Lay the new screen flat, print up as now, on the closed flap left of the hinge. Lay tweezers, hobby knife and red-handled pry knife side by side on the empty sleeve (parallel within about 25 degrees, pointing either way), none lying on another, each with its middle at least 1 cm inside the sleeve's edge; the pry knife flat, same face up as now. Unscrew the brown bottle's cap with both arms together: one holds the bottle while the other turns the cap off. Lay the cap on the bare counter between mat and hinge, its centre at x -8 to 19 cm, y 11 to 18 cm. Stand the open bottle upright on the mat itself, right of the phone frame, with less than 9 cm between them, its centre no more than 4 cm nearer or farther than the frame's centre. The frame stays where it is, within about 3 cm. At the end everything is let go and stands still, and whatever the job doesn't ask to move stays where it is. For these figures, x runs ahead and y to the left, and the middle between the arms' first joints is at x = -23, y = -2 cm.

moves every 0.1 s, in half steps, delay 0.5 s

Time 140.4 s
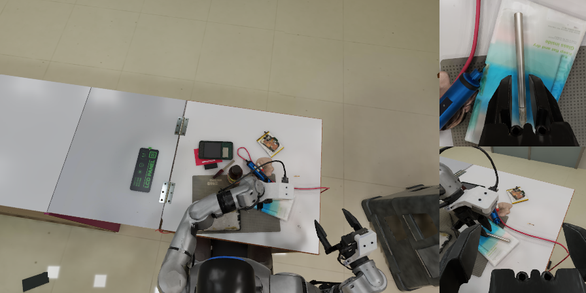C569 R580703278465529589594505535084e582721221 L549748296548588499497501400017e491706278

L419474489500482492500
L423478489499484492500
L414484495497484490500
L408488496495482488500
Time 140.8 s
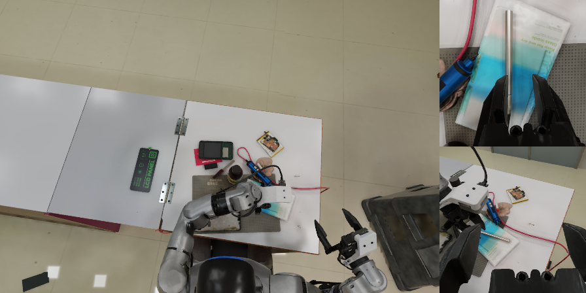C569 R580703278465529589594505535084e582721221 L545744292550586502504500400025e487708278

L394490521499474488500
L389492539501468486500
L405500570507464486500e402480458
L424506589509462487500e434482466
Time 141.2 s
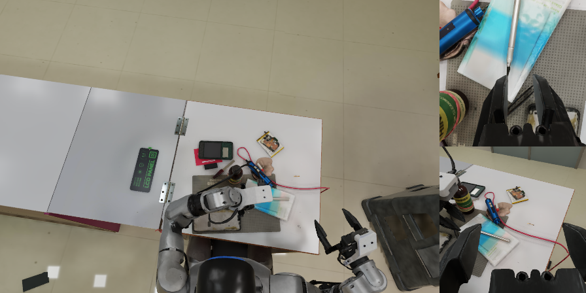C569 R580703278465529589594505535084e582721221 L530741292552585510517501402025e473712278

L456520599509460487500
L472530602509458489500
L483530577507462490500
L485528551504466492500
